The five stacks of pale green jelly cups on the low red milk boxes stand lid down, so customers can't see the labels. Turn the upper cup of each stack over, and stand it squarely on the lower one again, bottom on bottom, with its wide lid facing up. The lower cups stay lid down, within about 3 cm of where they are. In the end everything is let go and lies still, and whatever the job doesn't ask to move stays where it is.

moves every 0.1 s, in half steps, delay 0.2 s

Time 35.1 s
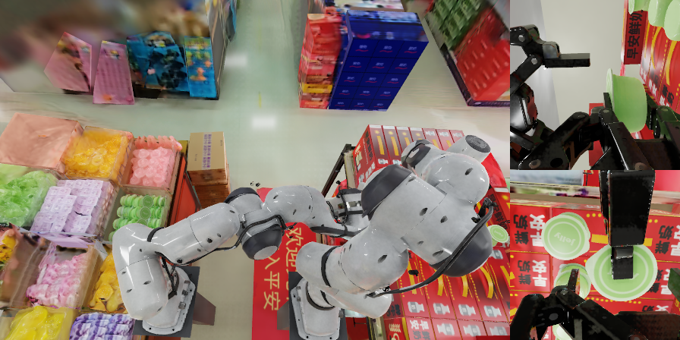C560 R656748363500600499490501599088e578623296 L658753364599501512499600500033e503697320

R498520500502482500462
R498512502502496500462 Le494504515
R500504502502500500465 Le492506517
R500502500500500500475 L499498506
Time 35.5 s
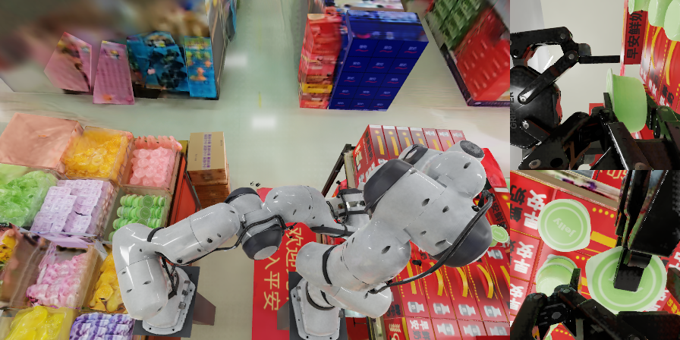C560 R657754364500600500469500595075e580624300 L658753363599501511499600499033e502697320

R500502500500500500482
R500502496500502500482 L502500498
R500500498500500500482 L500498500500500498526
L500498500500500498526
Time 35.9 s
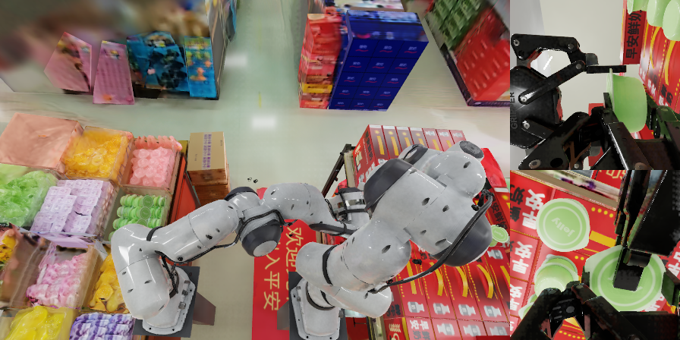C560 R657754364500600500469500595068e580624300 L658753364599501511499600500033e502697322

R516500498 L492498501500500498526
R532500498 L482504500502500502517
R564500495 L468502500500500502508
R582500493 L458500499e471444542
